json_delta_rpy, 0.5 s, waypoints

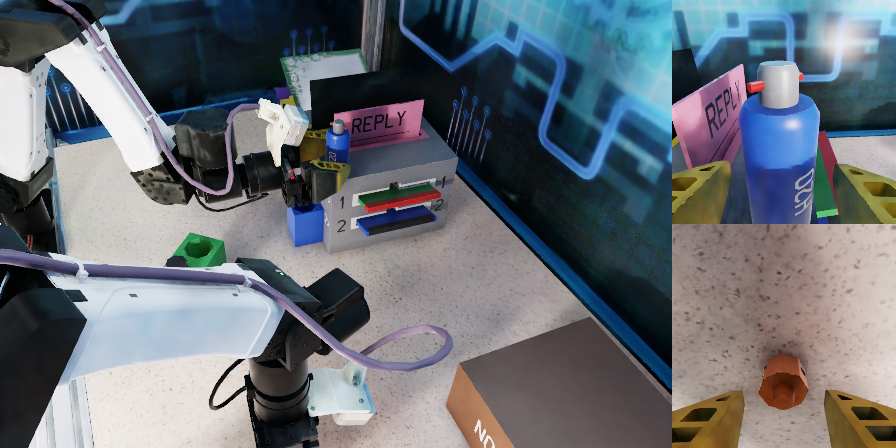R 252 -212 33, 1 0 -100, -13 -99 0, 44. L 448 94 175, 100 -9 3, -9 -100 0, 57. Camera 160 -514 658, 32 67 -67, 91 -41 3

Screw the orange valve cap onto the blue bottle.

{"right": {"position": {"x": 2.0, "y": 0.7, "z": -13.4}, "rotation": {"roll": 0.4, "pitch": 0.1, "yaw": -53.4}}, "left": {"grip": 0.62}}
